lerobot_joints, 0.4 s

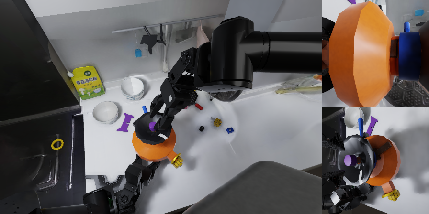R joints -118 -31 100 -104 103 -54 -37, 430 26 254, -2 47 -88, -100 -2 1, 42. L joints -70 45 -134 -106 55 -39 45, 431 29 43, 78 -59 -20, -61 -80 0, 46. Camera 143 81 766, 54 -15 -83, -26 -97 0
{"right_j1.pos": -118.2, "right_j2.pos": -31.5, "right_j3.pos": 99.7, "right_j4.pos": -103.8, "right_j5.pos": 102.9, "right_j6.pos": -54.2, "right_j7.pos": -36.6, "right_grip.pos": 45, "left_j1.pos": -70.2, "left_j2.pos": 44.9, "left_j3.pos": -134.0, "left_j4.pos": -106.2, "left_j5.pos": 54.7, "left_j6.pos": -39.3, "left_j7.pos": 45.2, "left_grip.pos": 50}

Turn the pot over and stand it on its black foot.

{"right_j1.pos": -125.3, "right_j2.pos": -15.0, "right_j3.pos": 103.6, "right_j4.pos": -94.4, "right_j5.pos": 105.5, "right_j6.pos": -65.3, "right_j7.pos": -43.9, "right_grip.pos": 46, "left_j1.pos": -70.2, "left_j2.pos": 44.9, "left_j3.pos": -134.0, "left_j4.pos": -106.2, "left_j5.pos": 54.7, "left_j6.pos": -39.3, "left_j7.pos": 45.2, "left_grip.pos": 0}
